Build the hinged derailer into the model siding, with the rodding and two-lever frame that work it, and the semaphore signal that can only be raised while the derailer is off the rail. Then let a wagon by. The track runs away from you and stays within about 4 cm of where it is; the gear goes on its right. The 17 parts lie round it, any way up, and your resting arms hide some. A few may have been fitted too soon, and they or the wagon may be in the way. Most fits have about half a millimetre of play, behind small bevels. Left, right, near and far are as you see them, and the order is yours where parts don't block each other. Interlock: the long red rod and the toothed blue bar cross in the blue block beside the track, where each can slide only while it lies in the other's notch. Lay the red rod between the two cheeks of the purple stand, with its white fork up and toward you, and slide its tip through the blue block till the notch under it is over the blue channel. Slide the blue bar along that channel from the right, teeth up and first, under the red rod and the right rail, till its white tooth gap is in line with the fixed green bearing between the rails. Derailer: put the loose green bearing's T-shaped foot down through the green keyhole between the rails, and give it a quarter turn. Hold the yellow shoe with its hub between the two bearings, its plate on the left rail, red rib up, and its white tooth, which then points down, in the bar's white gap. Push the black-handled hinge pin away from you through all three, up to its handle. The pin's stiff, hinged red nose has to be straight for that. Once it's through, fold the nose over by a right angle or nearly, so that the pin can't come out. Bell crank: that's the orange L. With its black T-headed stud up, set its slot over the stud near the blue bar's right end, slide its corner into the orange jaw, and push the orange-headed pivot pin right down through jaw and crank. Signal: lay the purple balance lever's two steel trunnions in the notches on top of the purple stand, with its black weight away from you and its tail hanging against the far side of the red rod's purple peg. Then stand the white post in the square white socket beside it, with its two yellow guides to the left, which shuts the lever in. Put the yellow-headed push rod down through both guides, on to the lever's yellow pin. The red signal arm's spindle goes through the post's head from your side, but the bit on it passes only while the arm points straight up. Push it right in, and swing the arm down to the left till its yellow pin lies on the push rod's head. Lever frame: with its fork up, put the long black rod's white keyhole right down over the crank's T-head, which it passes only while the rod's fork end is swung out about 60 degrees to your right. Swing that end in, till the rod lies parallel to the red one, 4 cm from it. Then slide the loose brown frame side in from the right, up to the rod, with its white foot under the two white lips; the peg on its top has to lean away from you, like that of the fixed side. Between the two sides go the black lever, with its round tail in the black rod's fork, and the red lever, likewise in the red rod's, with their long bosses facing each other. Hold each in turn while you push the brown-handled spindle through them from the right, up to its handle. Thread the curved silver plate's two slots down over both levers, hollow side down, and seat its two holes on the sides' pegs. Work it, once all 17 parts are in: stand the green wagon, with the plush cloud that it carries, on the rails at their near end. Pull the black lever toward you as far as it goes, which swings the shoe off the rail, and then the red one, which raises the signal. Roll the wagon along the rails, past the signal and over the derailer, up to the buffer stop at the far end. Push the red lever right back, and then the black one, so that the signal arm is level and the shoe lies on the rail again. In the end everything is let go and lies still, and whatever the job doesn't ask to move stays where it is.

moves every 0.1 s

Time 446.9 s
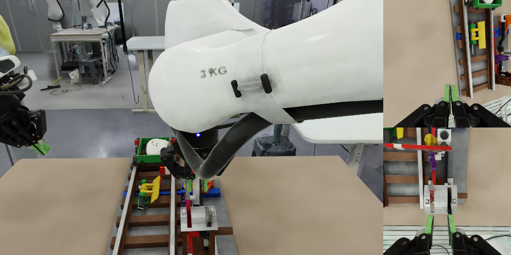C526 R500587361500598518600499507020e580506263 L413581389540589520591459498000e344516264

R509502484510500501500
R507502488508500501500
R504502491508500501500
R507503487510501501500
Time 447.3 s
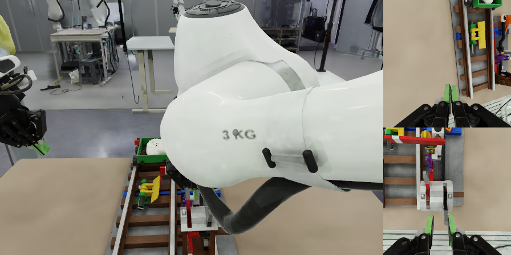C526 R503587356498595531600500507020e583510248 L413581389540589520591459498000e344516264

R506502485508501500500
R504502492506500500500
R503503496504500500500
R503504494505500500500
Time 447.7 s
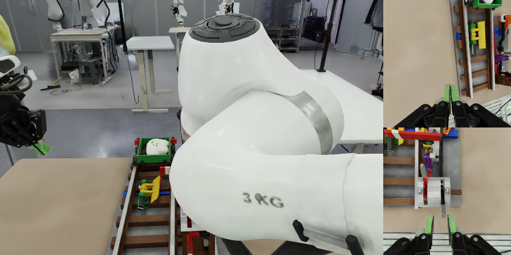C526 R505588353498592539600499506020e585513239 L413581389540589520591459498000e344516264

R504503493505500500500
R504503493505500500500
R503503495503501500500
R502503498
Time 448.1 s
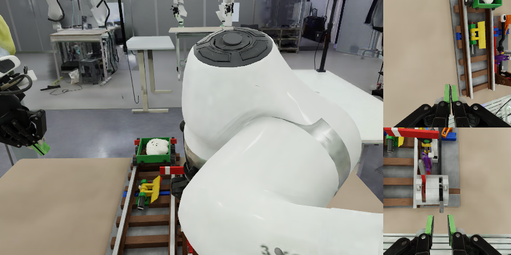C526 R506588350498590544600499506020e587516234 L413581389540589520591459498000e344516264

hold
hold
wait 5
R500507504
R499513507
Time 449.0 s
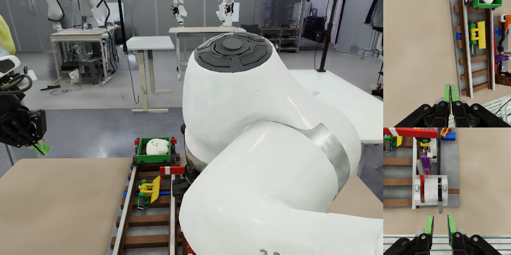C526 R506590351498589545600499506020e586516234 L413581389540589520591459498000e344516264

R499514508499500501500
R499510506
R499507504
R499507503
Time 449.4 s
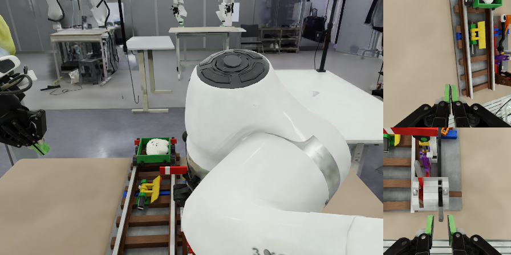C526 R506595353498590544600500506020e585514237 L413581389540589520591459498000e344516264

R499507504
R500504503
R499504502
R499506503
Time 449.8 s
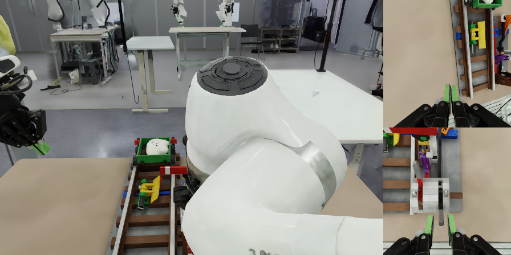C526 R506596354497590544600500506020e584514238 L413581389540589520591459498000e344516264

R499506503
R500503503
hold
R500500500499500499480
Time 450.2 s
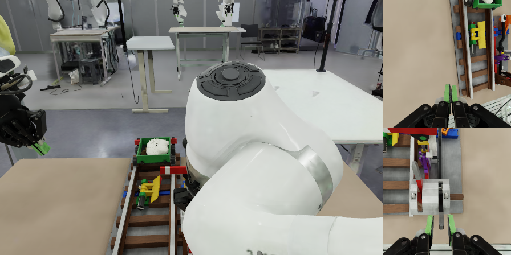C526 R506598355497590544600500506019e583513239 L413581389540589520591459498000e344516264

R500500500499500499480
R499500500500500500483
R499499500500500500492
R499499500500500500492
R500499500500500500492
R499498504495500500492
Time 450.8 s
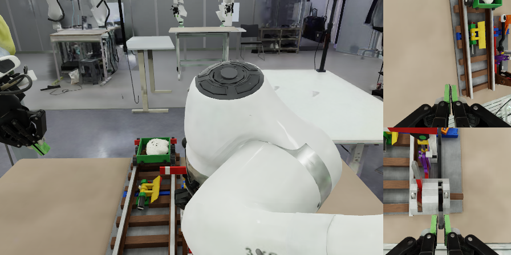C526 R506598355498590543600500506008e583512241 L413581389540589520591459498000e344516264

R499496508490500499492
R499495513483500499492
R498495515481500499492
R498496515481499499492
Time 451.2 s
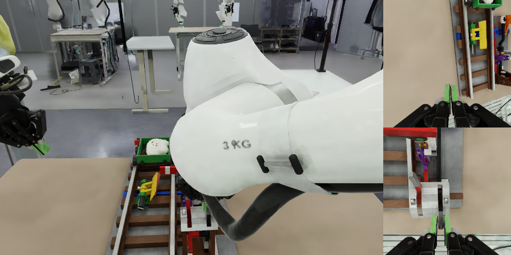C526 R506596360499598521600500506008e581508256 L413581389540589520591459498000e344516264

R498497515481499499492
R498498515481500499492
R498499516481500499492
R498500515481500498492
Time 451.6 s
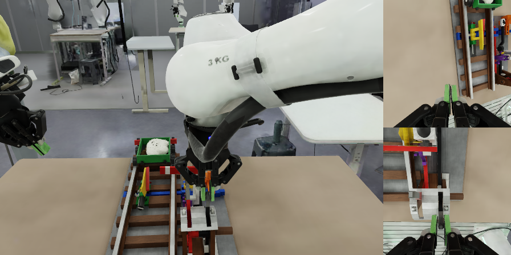C526 R505596366500600494600501506008e579506279 L413581389540589520591459498000e344516264

R499501515481500498492
R499502515481500498492
R499503513484500498492
R499502509489500498492
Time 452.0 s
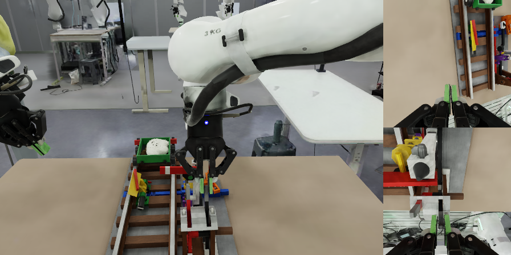C526 R505597372501595469600501506008e579510302 L413581389540589520591459498000e344516264

R500502507492500499492
R500502506492500499492
R500503507491500499492
R500502505494500498492
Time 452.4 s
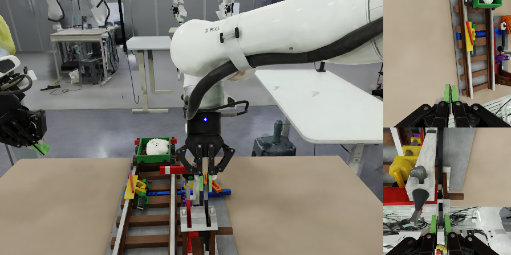C526 R505598374501591458600502506008e578515312 L413581389540589520591459498000e344516264

R500502505495500498492
R500502505494500498492
R501503506492500499492
R501502505495500499492
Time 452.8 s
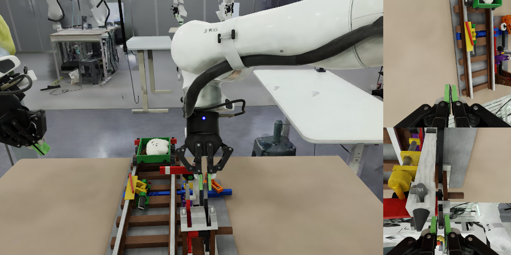C526 R504598376502587450600501506008e577519319 L413581389540589520591459498000e344516264

R500501502
R500501502
R501502503
R501502503
R501502503
R501502503
R501502503
R501502502
R501501502
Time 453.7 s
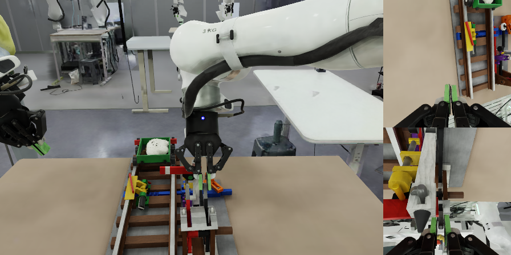C526 R504598376503587450600500506008e577519320 L413581389540589520591459498000e344516264

R501501502
R501501502
R501501502
R501501501502500500492
R500500500504500500492
R500500500503500500514
R501500500501500500512
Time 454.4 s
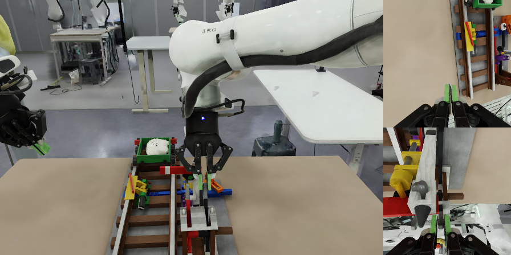C526 R504598376503588454600500506012e577518318 L413581389540589520591459498000e344516264

R501500500499500500512
R500499498
R499491500
R499484504
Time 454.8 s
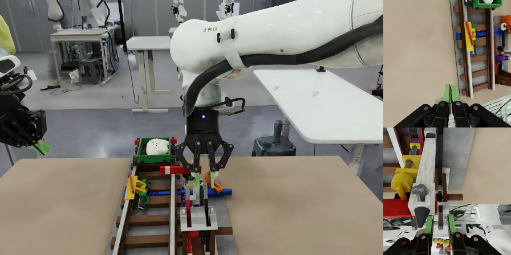C526 R504597377502589454600501506021e577519319 L413581389540589520591459498000e344516264

R500480506
R499482506
R499490502
R499496498
